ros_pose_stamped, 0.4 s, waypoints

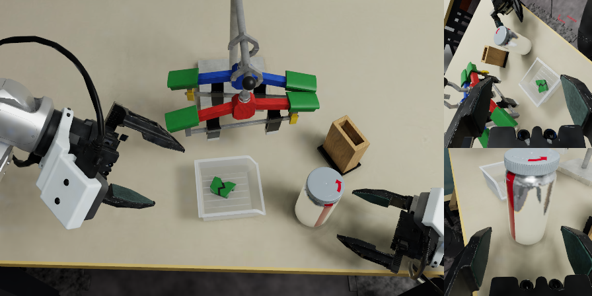R 279 -188 59, 41 89 -19, 91 -42 0, 69. L 274 68 212, -11 -83 -55, -63 49 -61, 70. Camera 68 -2 670, 46 0 -89, 0 -100 0
right_pose: {position: {x: 0.2786, y: -0.1877, z: 0.0589}, orientation: {x: -0.649, y: -0.415, z: -0.538, w: 0.343}}
right_gripper: {position: 0.0690}
left_pose: {position: {x: 0.2740, y: 0.0679, z: 0.2124}, orientation: {x: 0.269, y: -0.837, z: 0.429, w: 0.206}}
left_gripper: {position: 0.0696}

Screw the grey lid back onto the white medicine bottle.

right_pose: {position: {x: 0.2771, y: -0.1949, z: 0.0603}, orientation: {x: -0.653, y: -0.414, z: -0.537, w: 0.337}}
right_gripper: {position: 0.0698}
left_pose: {position: {x: 0.2717, y: 0.0767, z: 0.2108}, orientation: {x: 0.271, y: -0.836, z: 0.430, w: 0.207}}
left_gripper: {position: 0.0701}
